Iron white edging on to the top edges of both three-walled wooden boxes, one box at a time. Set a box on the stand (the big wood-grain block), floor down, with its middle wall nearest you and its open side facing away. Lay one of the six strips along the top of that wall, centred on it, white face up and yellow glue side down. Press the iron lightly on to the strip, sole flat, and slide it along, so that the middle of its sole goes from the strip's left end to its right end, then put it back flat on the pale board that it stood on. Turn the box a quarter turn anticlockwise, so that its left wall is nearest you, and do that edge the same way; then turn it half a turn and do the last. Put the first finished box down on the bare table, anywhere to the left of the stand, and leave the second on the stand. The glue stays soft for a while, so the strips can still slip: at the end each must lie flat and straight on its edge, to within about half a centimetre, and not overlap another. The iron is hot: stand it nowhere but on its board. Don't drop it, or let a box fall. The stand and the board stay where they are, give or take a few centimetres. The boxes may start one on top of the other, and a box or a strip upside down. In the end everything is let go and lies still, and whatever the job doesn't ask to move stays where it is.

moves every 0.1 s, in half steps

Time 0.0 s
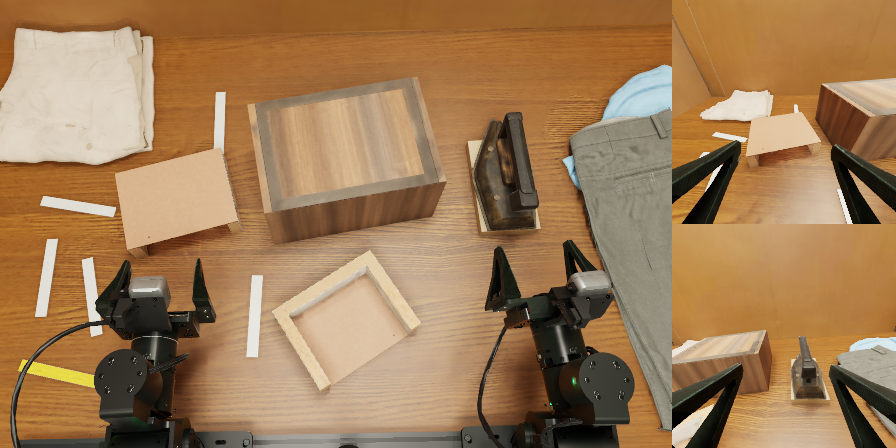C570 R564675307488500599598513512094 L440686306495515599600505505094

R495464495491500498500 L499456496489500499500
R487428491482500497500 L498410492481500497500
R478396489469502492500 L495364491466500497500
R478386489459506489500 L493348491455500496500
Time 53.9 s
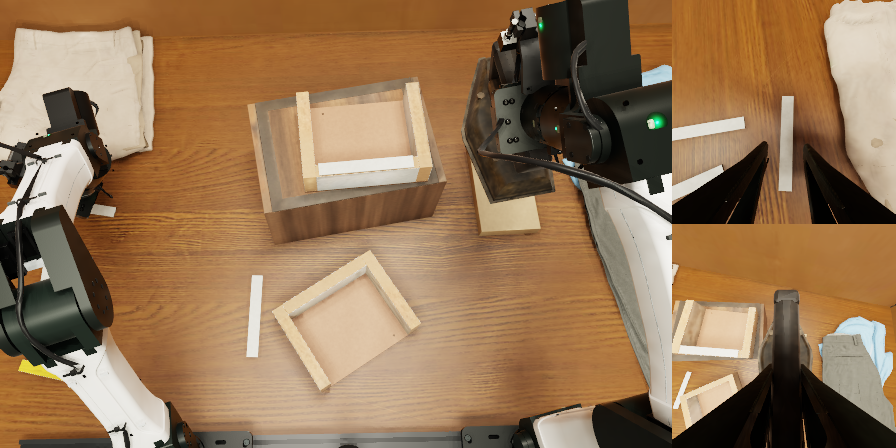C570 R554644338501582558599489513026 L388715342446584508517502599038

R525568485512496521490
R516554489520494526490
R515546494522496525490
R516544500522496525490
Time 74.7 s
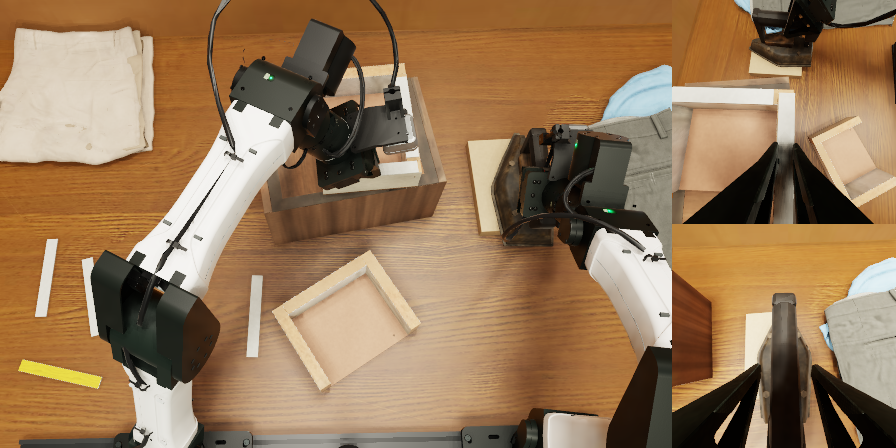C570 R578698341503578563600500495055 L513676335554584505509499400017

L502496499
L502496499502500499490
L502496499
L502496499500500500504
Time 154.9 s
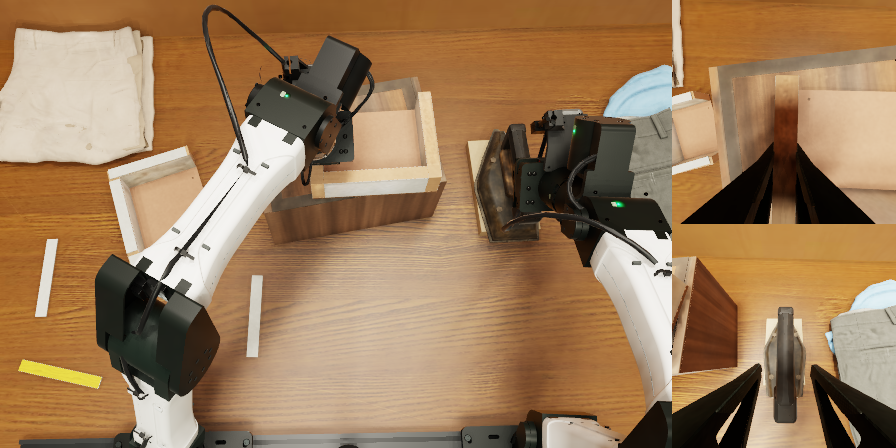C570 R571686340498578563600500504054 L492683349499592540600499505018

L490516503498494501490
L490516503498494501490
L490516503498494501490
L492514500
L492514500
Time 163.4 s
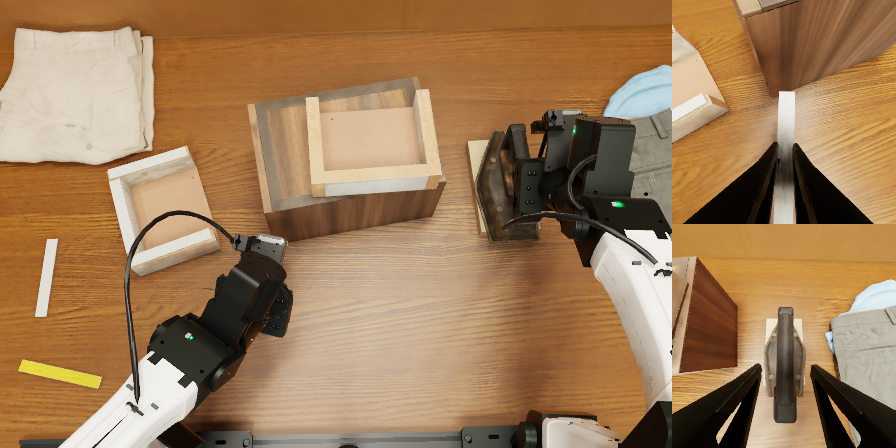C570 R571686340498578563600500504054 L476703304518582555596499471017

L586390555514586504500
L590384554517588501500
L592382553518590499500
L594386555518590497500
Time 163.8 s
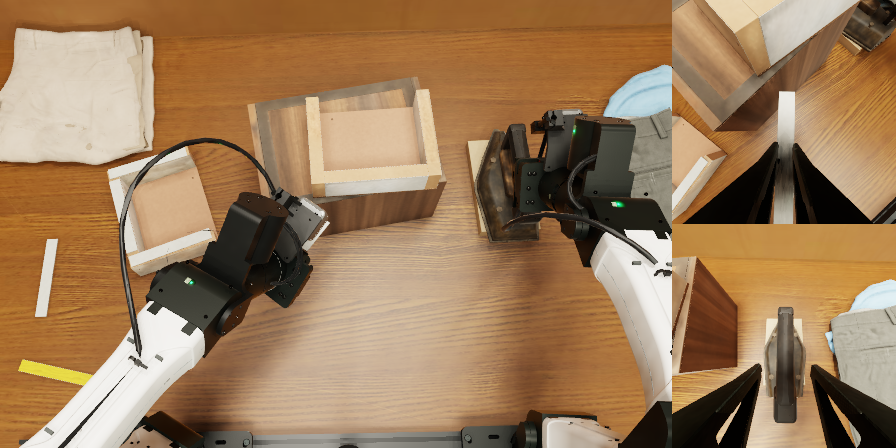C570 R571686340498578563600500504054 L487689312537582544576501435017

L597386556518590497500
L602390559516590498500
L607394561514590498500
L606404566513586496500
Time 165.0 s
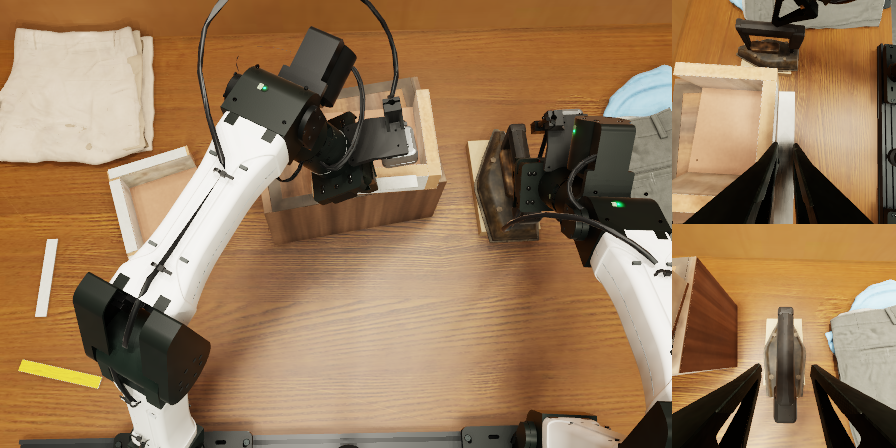C570 R571686340498578563600500504054 L512672328552585502510497401017

L519478503507506494500
L515484502505504495500
L509492502
L505498503
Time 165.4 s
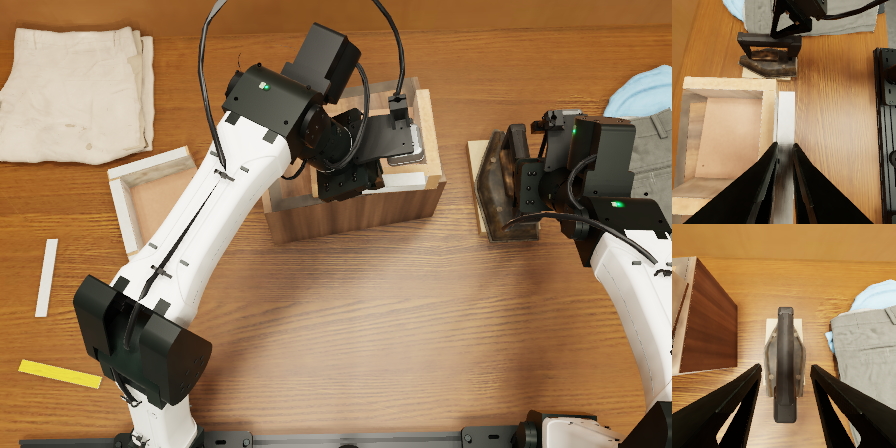C570 R571686340498578563600500504054 L514669328554584503508499400017

L503500503
hold
hold
hold
R501530510 L503492526505500496500
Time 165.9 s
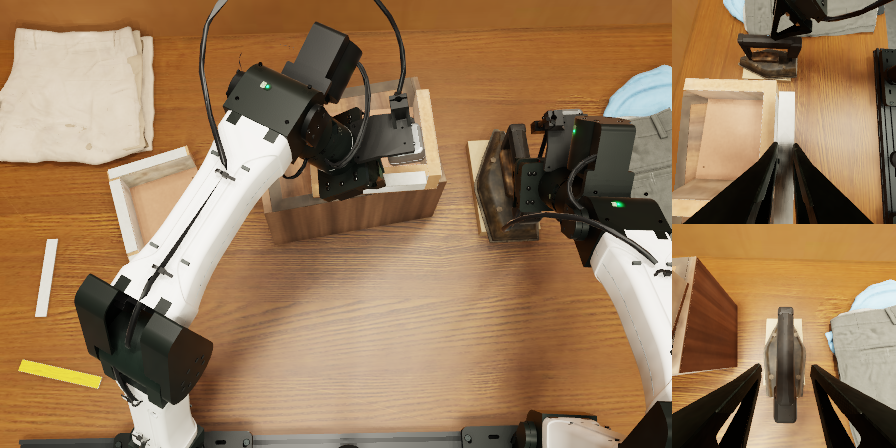C570 R571686340498577564600499504054 L514669329555584503508499400017

R499558519 L507484548511500495500
R499584517 L503496549509500495500
R499602504487498499500 L498514536
R499572498490498501500 L486538518497498503500
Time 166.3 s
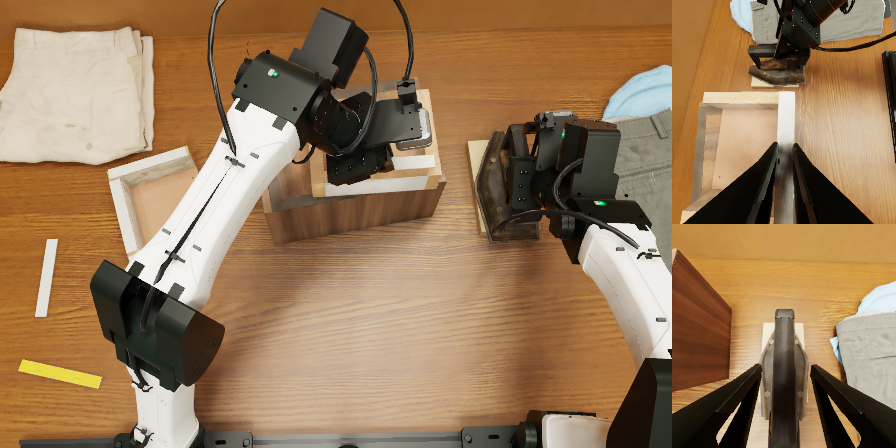C570 R572694344498576565600499504054 L517669334557582506506504400017

R498544492492500500500 L481556505491498507500
R498526492494500500500 L480550495490498507500
R500522494 L482536495491498505500
R500522494 L484520500495496504500
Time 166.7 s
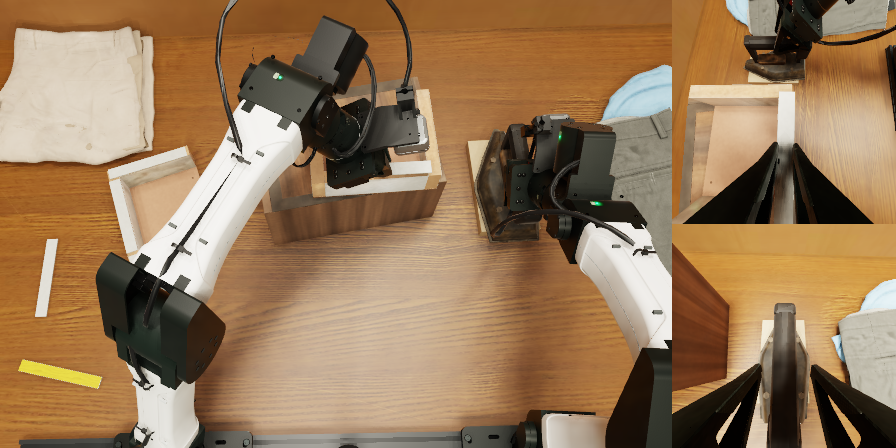C570 R572696344498576564600499504054 L517673334556583504505502400017

R500522494 L484516500495496504500
R500520494 L484516500495496504500
R500514494 L484516500495496504500
R499506498 L487514499
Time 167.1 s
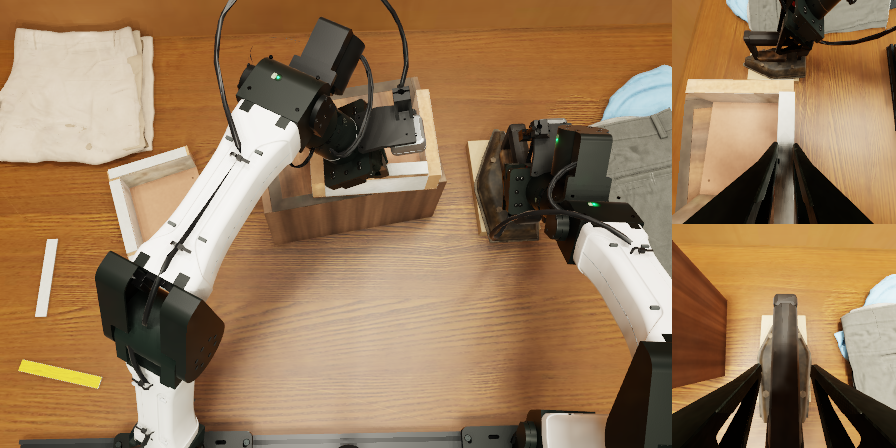C570 R572698344498578563600500504054 L516675335555583504506500400017

L491508498
L496502499
hold
hold
hold
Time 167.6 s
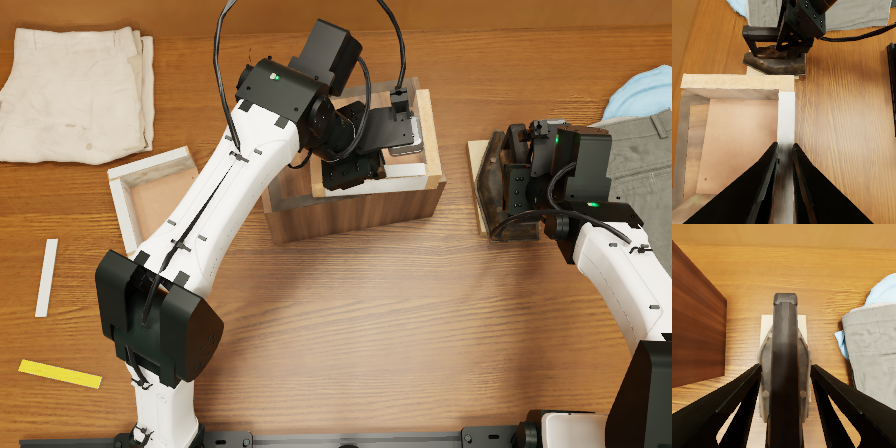C570 R572698344498578563600500504054 L515676334555584503507499400017

L500498500500500500521
L500498500500500500521
L500498500500500500511
hold
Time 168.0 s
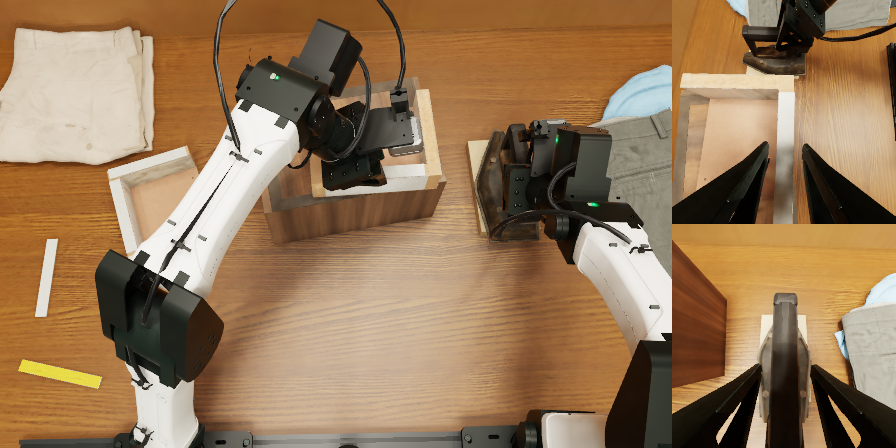C570 R572698344498578563600500504054 L515676334555584503507499400036

R500498500500500500460 L501506502
R500498500500500500460 L501514502
R500498500500500500468 L501522502
R502500499500500500475 L500526500
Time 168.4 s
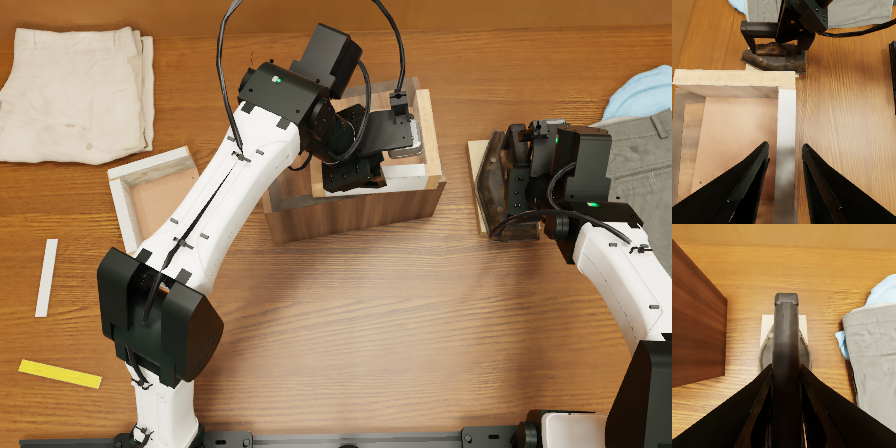C570 R571698344498578563600499504026 L515678335554584503507499400036

R502498499500500500475 L500516500
R500498500500500500474 L499506498
L500496500504500499478
L500496500504500499478
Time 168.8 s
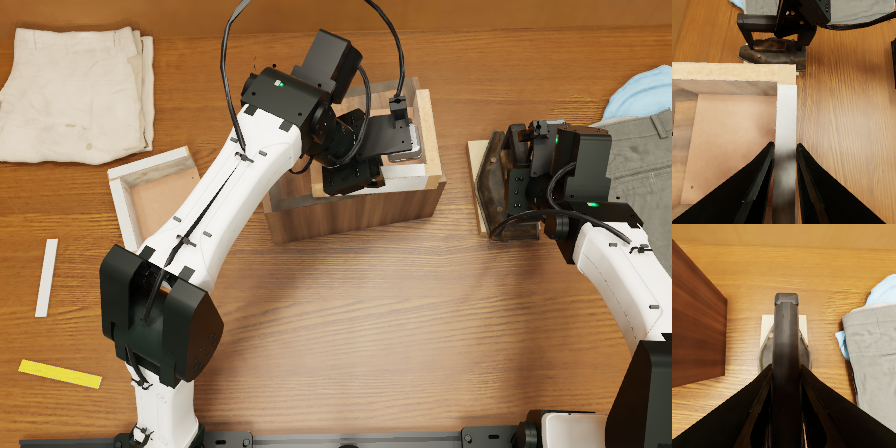C570 R571698344498578563600499504026 L515680334554584502507498400021

L500494500504500499490
L500494500
L500494500
L500494500
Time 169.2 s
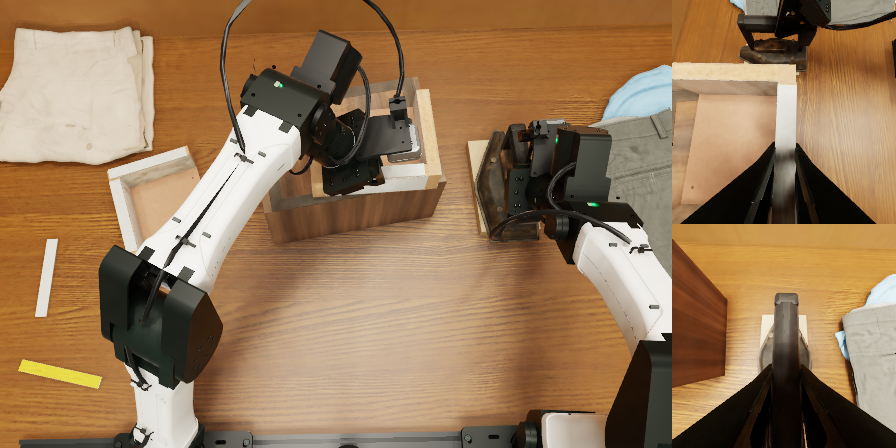C570 R571698344498578563600499504026 L515680334554584503507499400018

R501440512510500499490 L500494500502500499506
R501380525518500499490 L500494500
R501344525521500500490 L500494500502500499529
R500316529529500500490 L500494500502500499529
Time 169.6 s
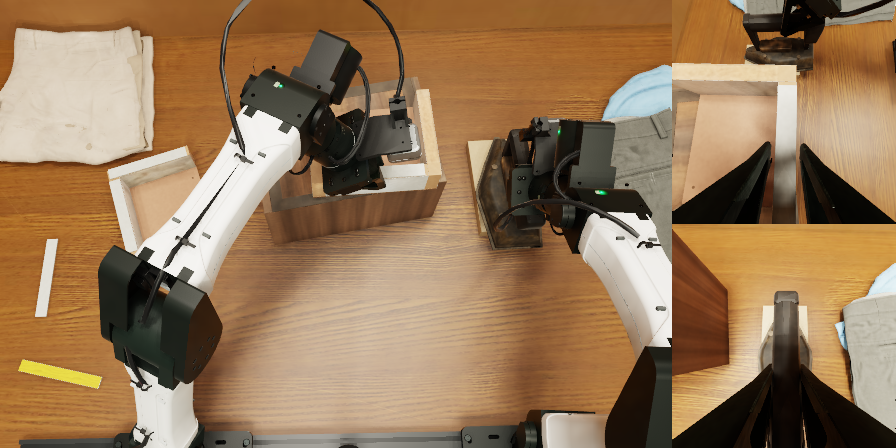C570 R571696340497584553600500504026 L515680335555584503507499400039

R489282534539500499490 L499494498502500499514
R477252544548500499490
R462236548549500499490 L502456506505500496500
R450238545546500502490 L504416513509500495500
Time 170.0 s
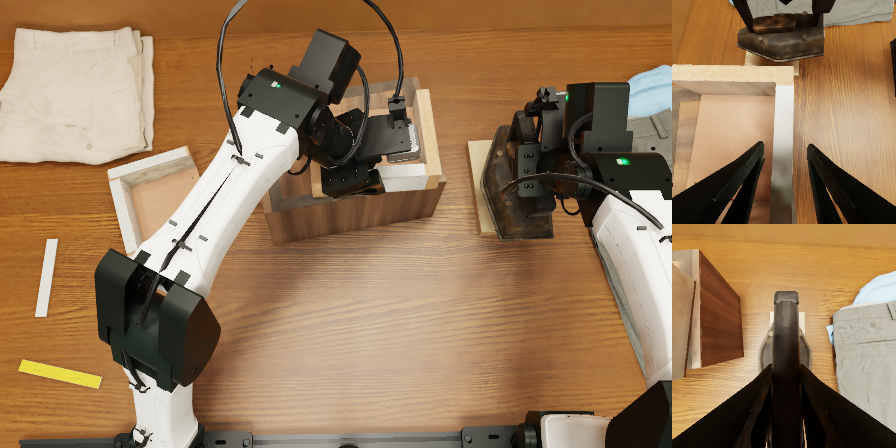C570 R568678340498586551600499505026 L514677334555584503507499400046

R445244532543502505490 L489386513511498495500
R446252523541504505490 L476390511509496495500
R448264521538506504490 L439452484499472498500
R449274517537506504490 L416498466495452497500
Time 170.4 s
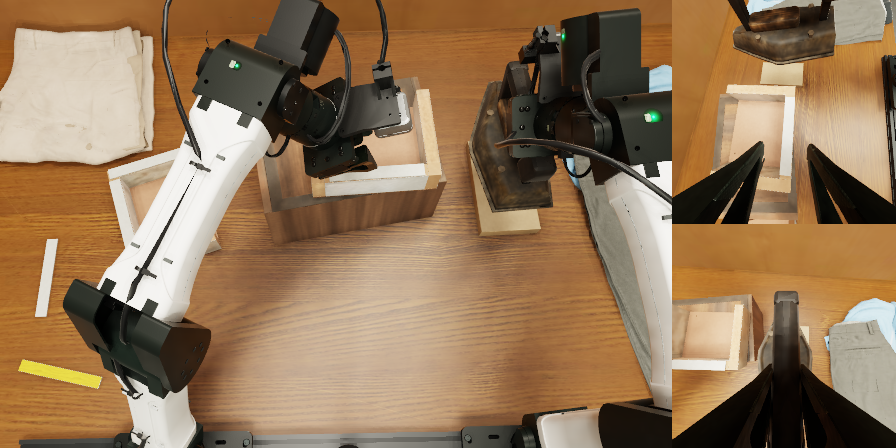C570 R558650340497585553600499508026 L508661333557581512514505401046

R427296506537504506490 L394524442487432499500
R408316497537502506490 L391518443487422497500
R382386485529496506490 L392522449487416497500
R369448479523494506490 L391532454484414496500
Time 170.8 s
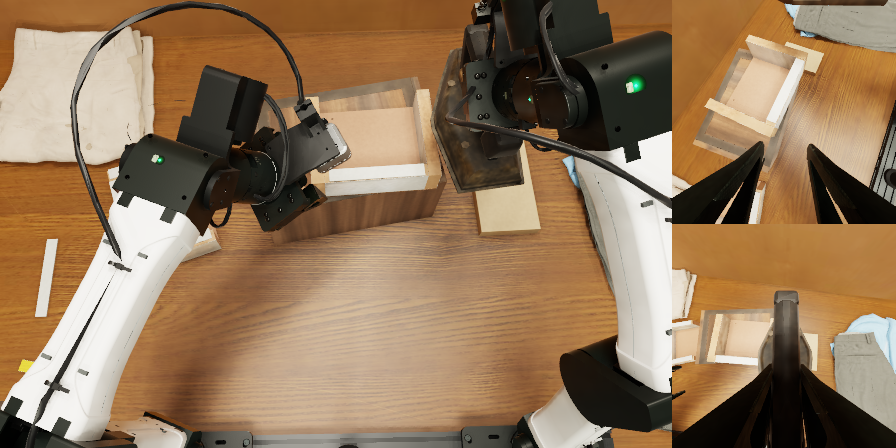C570 R540635338494583555599497514026 L491662322550580532549504413046

R370484474518494505490 L390536456482412497500
R375496475518496505490 L389534459484412496500
R378498478520496505490 L389536461488412495500
R379494478523498506490 L389538461489412497500
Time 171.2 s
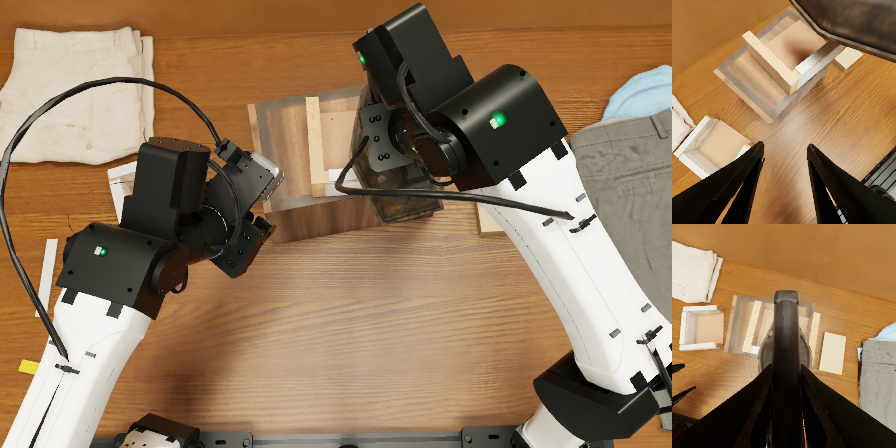C570 R514643332489585552596496526026 L473667313535581547581499441046

R389482481526498509490 L389548459489410497495
R394470484526498511490 L391554458489410497495
R428464493524502510490 L390564456489410497500
R455462502523506508490 L392566456489410497500
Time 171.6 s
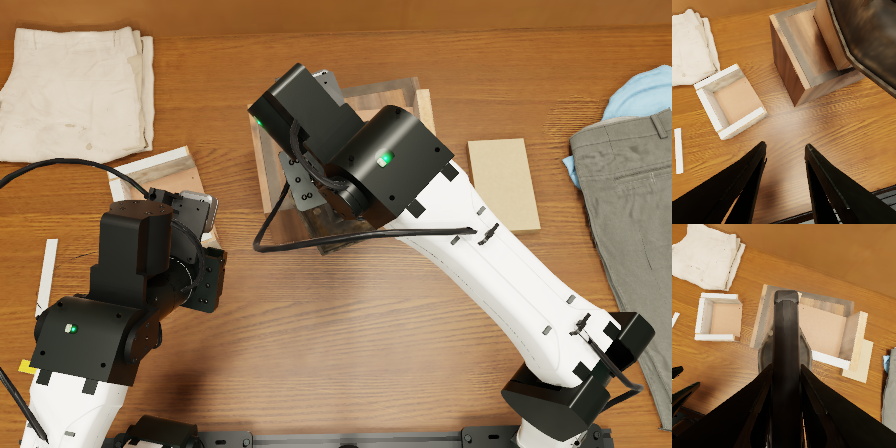C570 R495652326486586550594495534026 L456675304515582555598495481042

R485440513526510511490 L392570456489412497500
R502428516527512513490 L393572453489412497500
R510426520527512513490 L392574449489412499500
R509426518526510511490 L394572447489414499500
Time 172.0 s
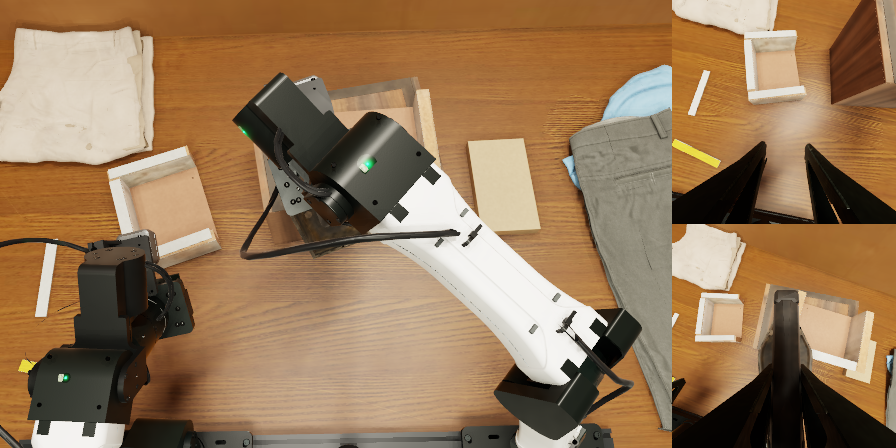C570 R493653326487585550594495533026 L440686295492584554597493525042

R509426518526508511490 L393570445489414499500
R509426518526508511490 L397568444489416499500
R506428515524508512490 L399568443492416500500
R507436510520506511490 L398570441489418499500
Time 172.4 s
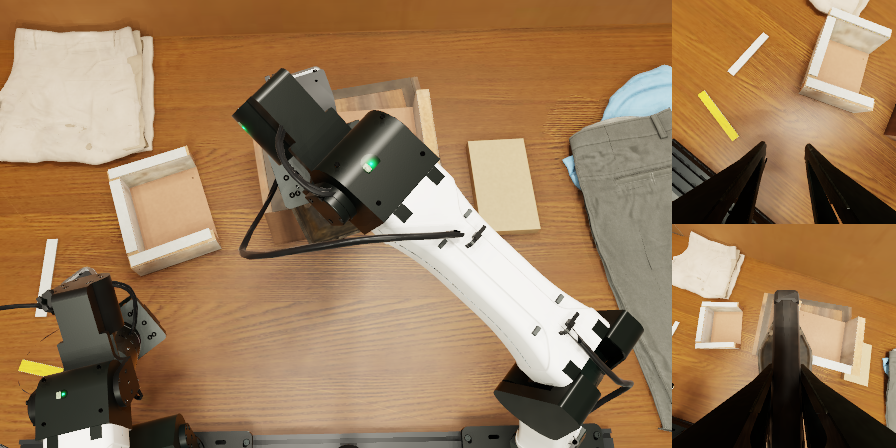C570 R494649328487582556595494530026 L423697286471586542575493566042

R507450502515504508490 L399574435485418498500
R507466496508500506490 L402578432482422497500
R506474492505500505490 L415576433482428497495
R504478493504498505490 L423568434484434496495
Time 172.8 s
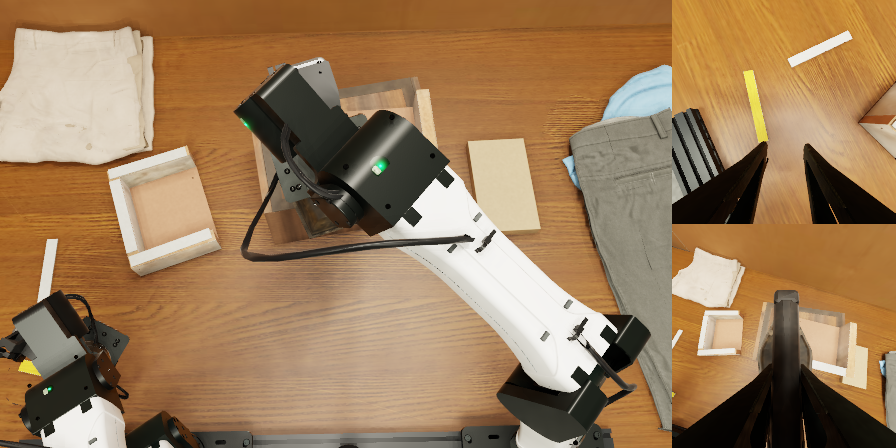C570 R494646329486579559596495529026 L407708277458588523541496591038

R503484495 L444548449487450497500
R501494498 L461536459489464497500
L480522474491478498500
R497506503 L491516482491488498500
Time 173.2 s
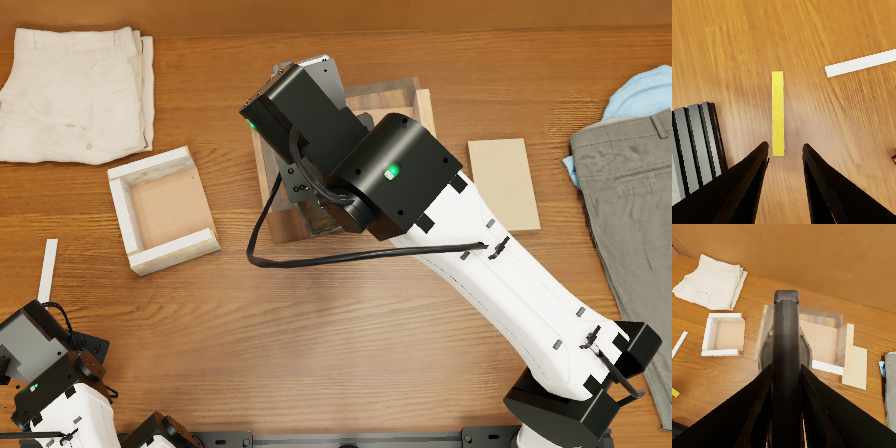C570 R495643328485578560596496529026 L401713273456589514525497597037

R496506501 L498512486493492498500
R496506501 L499510488493494498500
R498506501 L497510488493494498500
R498506501 L497508488493494498500
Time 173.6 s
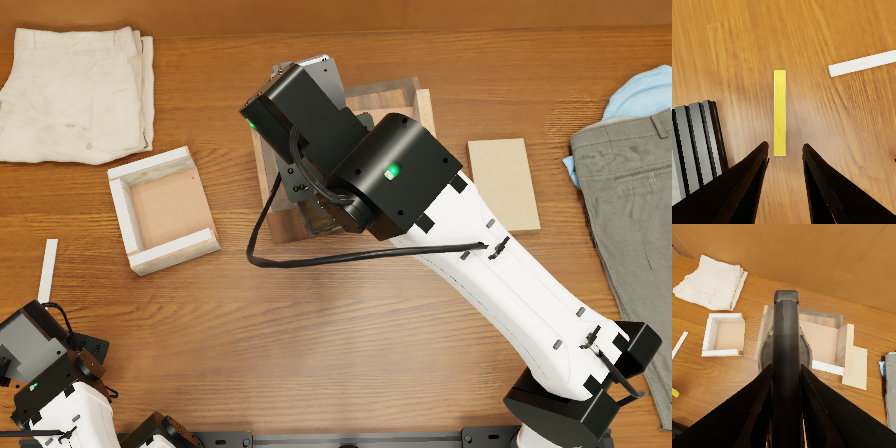C570 R495643328485578560596496529026 L401713272456589512523498597037

R498506501 L498506492494496500500
R498506501 L499502496
R501506502
R501506502
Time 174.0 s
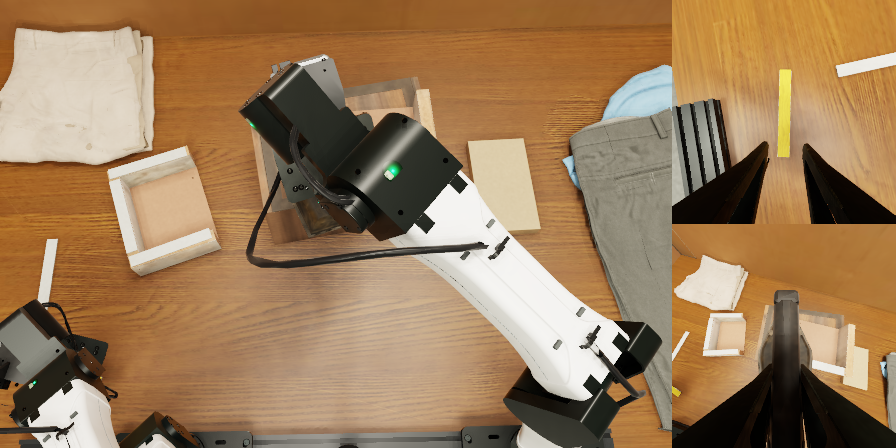C570 R494643328484578560595497529026 L400714271456589509521500598037

R501506502
R500506500
R500506500
R501518496501502502490
R502532491
